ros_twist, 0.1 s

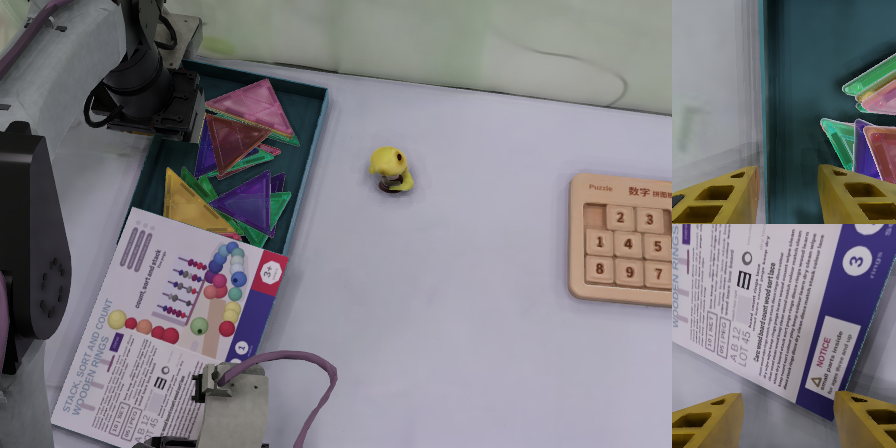R 112 132 41, 32 44 -84, 10 -90 -43, 46. L 439 220 29, 6 -4 -100, -7 -100 4, 30. Camera 56 -2 817, 35 4 -94, 11 -99 0

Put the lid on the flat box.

right_twist: {linear: {x: 0.050, y: -0.048, z: 0.022}, angular: {x: -0.08, y: -0.07, z: -0.24}}
right_gripper: {position: 0.052}
left_twist: {linear: {x: -0.012, y: -0.004, z: 0.030}, angular: {x: 0.00, y: 0.00, z: 0.00}}
left_gripper: {position: 0.036}
